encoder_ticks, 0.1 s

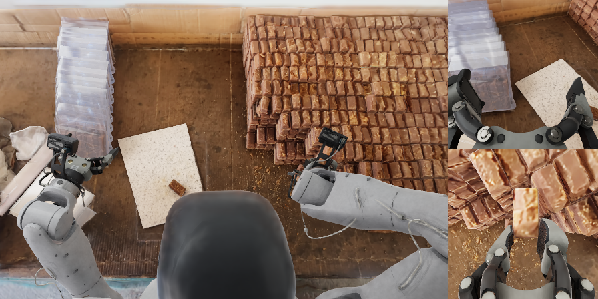R joints 65 -54 -72 -131 106 43 -39, 421 -307 148, 59 -32 -75, -47 -88 1, 33. L joints 82 -84 -123 -127 51 -32 -63, 460 341 227, 93 -26 -26, -27 -96 0, 121. Camera 66 -7 1112, 39 -1 -92, -1 -100 1
2784,1429,1228,558,3254,2541,1606,33,2983,1089,651,605,2627,1680,1334,121

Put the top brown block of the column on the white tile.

2797,1429,1230,555,3258,2547,1613,18,2983,1089,651,605,2627,1680,1334,121
